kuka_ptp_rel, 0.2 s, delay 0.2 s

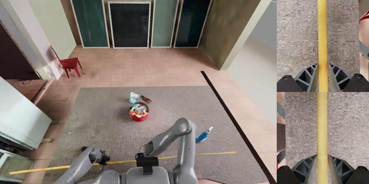R joints 22 -74 -49 -130 101 34 -16, 208 -13 138, 2 15 -99, 100 2 2, 15. L joints -5 14 38 -124 -6 14 -56, 200 310 116, 1 -27 -96, -100 -2 -1, 14. Camera -112 58 1326, 69 -3 -72, -3 -100 1

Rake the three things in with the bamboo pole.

R: PTP_REL {A1 -1.81, A2 0.24, A3 -1.55, A4 -0.22, A5 -1.68, A6 -1.68, A7 -1.33}
R: GRIP(0.0)
L: PTP_REL {A1 3.10, A2 -0.90, A3 -0.62, A4 -0.76, A5 0.40, A6 1.25, A7 2.78}
L: GRIP(0.0)
